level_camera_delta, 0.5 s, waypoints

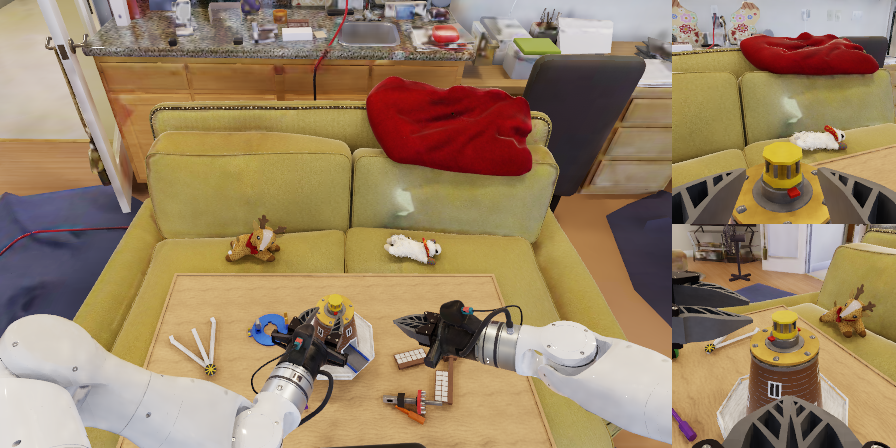R 141 732 505, -82 34 46, 49 0 87, 0. L -6 738 529, 35 15 92, 93 1 -36, 40. Camera 979, 1 68 74, 100 -2 0

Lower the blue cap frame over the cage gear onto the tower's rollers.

R500500500500500500500 L428543516483479496495
